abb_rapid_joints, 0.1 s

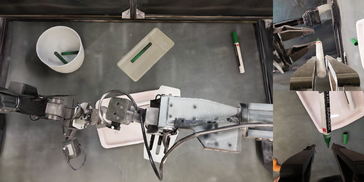R joints -7 12 3 0 78 8, 47 -76 143, -2 -8 -100, 97 -25 0, 25. L joints 25 26 51 34 -79 93, 68 16 124, -16 -99 0, 17 -3 -99, 13. Camera -3 -5 703, 25 -1 -97, 1 -100 1
T_ROB_R: MoveAbsJ [-6.7,11.9,3.0,0.5,78.4,8.3], vmax, fine, tool0;
T_ROB_R: g_MoveTo 25.1;
T_ROB_L: MoveAbsJ [24.5,25.7,51.3,33.9,-78.8,92.8], vmax, fine, tool0;
T_ROB_L: g_MoveTo 12.9;

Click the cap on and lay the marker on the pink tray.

T_ROB_R: MoveAbsJ [-9.2,5.5,7.6,0.2,79.2,5.1], vmax, fine, tool0;
T_ROB_R: g_MoveTo 26.1;
T_ROB_L: g_MoveTo 0.0;
